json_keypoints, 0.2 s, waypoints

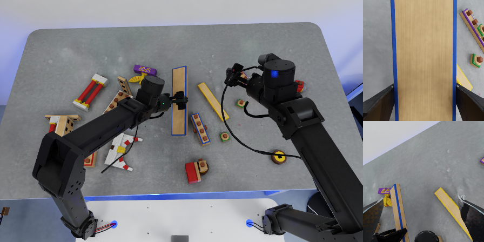R 401 -180 279, 79 30 -54, -5 -84 -55, 80. L 419 -1 103, 47 -57 -67, -20 -81 55, 63. Camera 5 -8 847, 41 0 -91, -1 -100 0
{"right": {"points": [307.1, -216.6, 343.4, 404.1, -138.4, 306.2, 398.8, -222.2, 251.4]}, "left": {"points": [362.2, 68.2, 183.1, 410.3, -34.4, 125.8, 427.1, 32.8, 79.8]}}

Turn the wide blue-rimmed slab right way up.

{"right": {"points": [304.4, -199.2, 311.4, 402.6, -115.5, 296.3, 402.2, -186.2, 227.0]}, "left": {"points": [360.2, 75.8, 186.3, 419.6, -18.8, 137.8, 426.8, 10.0, 108.4]}}
